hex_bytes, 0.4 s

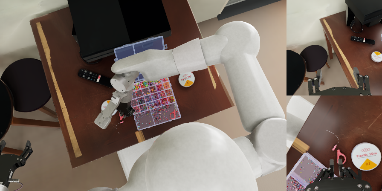R -79 1059 99, -9 92 -38, -84 14 53, 10. L -392 824 -19, 0 59 81, 100 1 -1, 71. Camera 1108, 0 99 16, 100 0 0

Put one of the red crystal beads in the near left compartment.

8097FE803800800800DC4800800800800800800000
